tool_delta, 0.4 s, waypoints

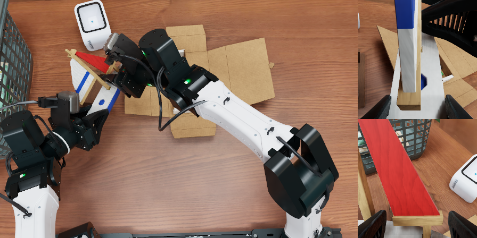R -155 691 361, -82 47 34, 39 1 92, 56. L -192 720 263, 51 42 75, 85 -39 -36, 44. Camera 901, 0 95 32, 100 0 0

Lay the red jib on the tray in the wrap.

R503500500500501500499 L500500500499500500486
